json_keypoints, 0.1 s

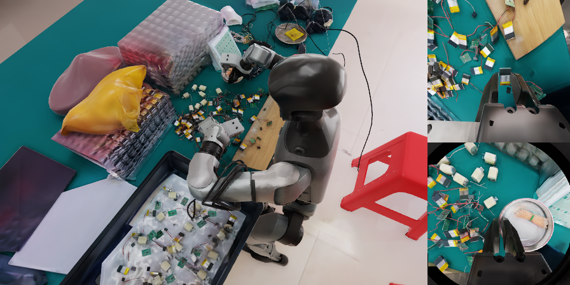R 308 -308 53, 47 10 -88, 24 -97 1, 4. L 215 -2 63, -16 -22 -96, -80 60 -1, 20. Camera 62 418 867, 20 -47 -86, -92 -40 0
{"right": {"points": [251.4, -320.3, 157.8, 305.1, -296.2, 52.5, 310.8, -319.2, 52.8]}, "left": {"points": [234.3, 24.4, 178.2, 199.6, 9.5, 62.6, 231.3, -14.1, 62.9]}}

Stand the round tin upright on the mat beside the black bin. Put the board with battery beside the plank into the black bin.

{"right": {"points": [252.0, -320.2, 164.5, 306.5, -296.3, 59.8, 311.4, -315.7, 59.9]}, "left": {"points": [234.1, 25.2, 185.8, 200.3, 7.1, 71.1, 225.0, -11.2, 70.8]}}
